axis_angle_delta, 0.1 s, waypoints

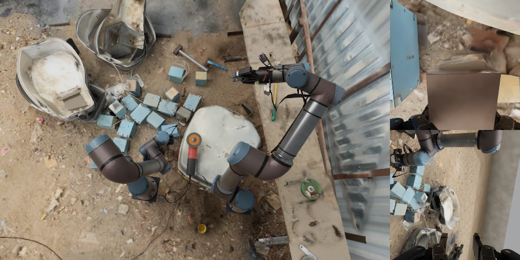R 529 -136 632, 1 94 -35, -10 35 93, 38. L 296 270 -38, 0 19 -98, -97 -26 -5, 75. Camera -58 -27 1615, 30 4 -95, 13 -99 0

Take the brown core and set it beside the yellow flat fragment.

right position: 0.1 -0.1 -0.1; rotation: 0.38 0.07 0.92 0.4; gripper: 3.8
left position: -1.0 0.1 -2.5; rotation: 0.54 0.68 0.49 1.6; gripper: 3.5
